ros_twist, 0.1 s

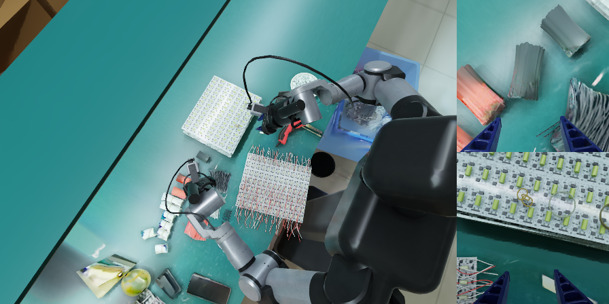R 403 -191 133, 49 14 -86, 28 -96 0, 40. L 509 122 68, 40 -35 -85, -68 -73 -1, 54. Camera 314 228 1143, 13 -24 -96, -87 -49 0

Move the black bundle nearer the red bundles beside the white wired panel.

right_twist: {linear: {x: 0.000, y: 0.000, z: 0.000}, angular: {x: 0.00, y: 0.00, z: 0.00}}
right_gripper: {position: 0.040}
left_twist: {linear: {x: 0.030, y: -0.009, z: -0.016}, angular: {x: 0.02, y: 0.02, z: -0.01}}
left_gripper: {position: 0.052}
